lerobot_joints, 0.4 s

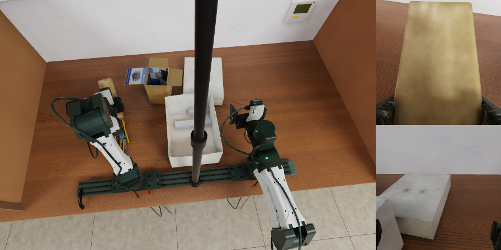R joints 6 0 0 -5 0 4, 240 -217 188, 99 12 -8, 12 -99 -5, 93. L joints 19 108 28 58 6 2, 406 376 75, 90 22 -38, 24 -97 2, 66. Camera -190 34 890, 46 -3 -89, -9 -100 -2
{"right_j1.pos": 6.4, "right_j2.pos": 0.3, "right_j3.pos": -0.1, "right_j4.pos": -4.9, "right_j5.pos": -0.4, "right_j6.pos": 3.5, "right_grip.pos": 100, "left_j1.pos": 19.4, "left_j2.pos": 108.5, "left_j3.pos": 27.8, "left_j4.pos": 57.9, "left_j5.pos": 5.8, "left_j6.pos": 1.7, "left_grip.pos": 70}

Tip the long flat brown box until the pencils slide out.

{"right_j1.pos": 6.4, "right_j2.pos": 0.3, "right_j3.pos": -0.1, "right_j4.pos": -4.9, "right_j5.pos": -0.4, "right_j6.pos": 3.5, "right_grip.pos": 100, "left_j1.pos": 19.1, "left_j2.pos": 106.3, "left_j3.pos": 29.6, "left_j4.pos": 57.7, "left_j5.pos": 5.3, "left_j6.pos": 1.8, "left_grip.pos": 26}
